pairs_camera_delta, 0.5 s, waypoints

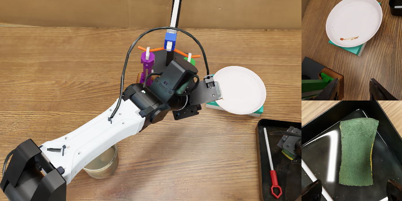R 434 140 824, 24 15 96, 77 57 -28, 70. L 123 -10 755, 58 -6 82, 25 96 -11, 34. Camera 867, 1 -46 -89

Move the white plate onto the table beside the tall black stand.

R: position x=+6 y=-3 z=-1 rotation rx=+0.4 ry=+1.4 rz=+0.5 | L: position x=+129 y=+45 z=+89 rotation rx=+0.2 ry=+1.0 rz=+17.0 grip=-1
